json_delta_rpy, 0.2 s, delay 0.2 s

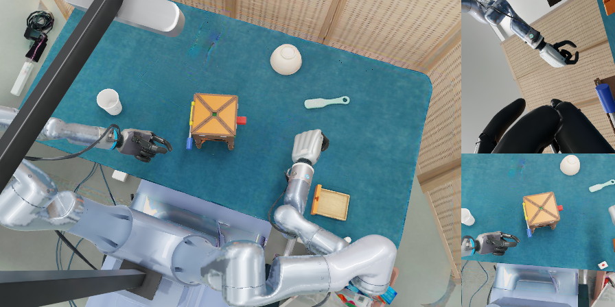R 403 -314 180, 16 -18 -97, 91 40 8, 14, tips -19 92 112, -40 105 142, -39 76 93, -50 75 74, -64 75 60. L 251 85 219, 17 -96 21, 49 -11 -87, 26, tips 11 94 120, 34 114 148, 30 72 85, 43 78 70, 57 75 56. Camera 7 -193 1224, 28 10 -95, 34 -94 0

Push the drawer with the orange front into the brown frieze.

{"right": {"position": {"x": -15.6, "y": -25.8, "z": -4.9}, "rotation": {"roll": -1.8, "pitch": -0.1, "yaw": -2.1}, "grip": 0.17}, "left": {"position": {"x": 3.7, "y": -2.0, "z": 5.7}, "rotation": {"roll": 2.2, "pitch": -3.3, "yaw": -3.7}, "grip": 0.30}}
